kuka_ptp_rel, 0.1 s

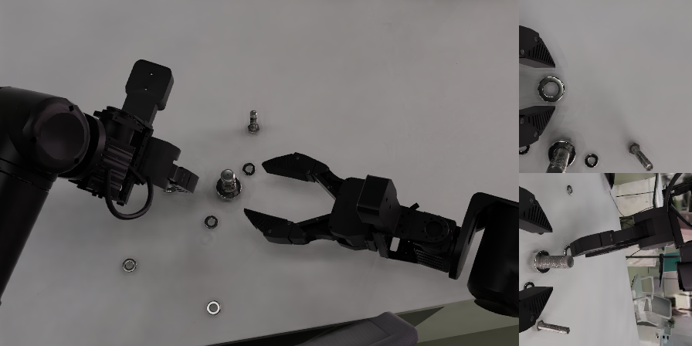R joints -40 -51 81 -98 -50 -10 5, 471 4 57, 48 82 -32, 86 -51 0, 67. L joints -63 29 -53 -72 94 86 37, 525 133 33, 17 -9 -98, -50 -87 -1, 48. Camera 158 59 1033, 33 -6 -94, -17 -98 0

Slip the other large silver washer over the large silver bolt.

R: PTP_REL {A1 0.19, A2 -0.02, A3 -0.08, A4 0.22, A5 0.20, A6 -0.07, A7 0.15}
R: GRIP(68.1)
L: PTP_REL {A1 0.17, A2 0.04, A3 0.30, A4 -0.10, A5 -0.06, A6 0.12, A7 0.05}
L: GRIP(48.0)
